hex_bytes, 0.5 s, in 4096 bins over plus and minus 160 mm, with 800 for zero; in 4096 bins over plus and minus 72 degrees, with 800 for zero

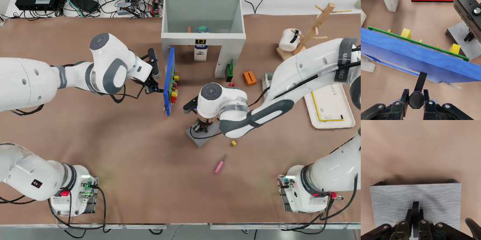R 108 987 331, 2 100 -5, 76 2 65, 10. L -117 833 471, 38 92 8, 23 -1 -97, 23. Camera 1043, -1 94 35, 100 1 0

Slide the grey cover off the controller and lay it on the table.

8048038068008027F7A5A800800800800800800FFF
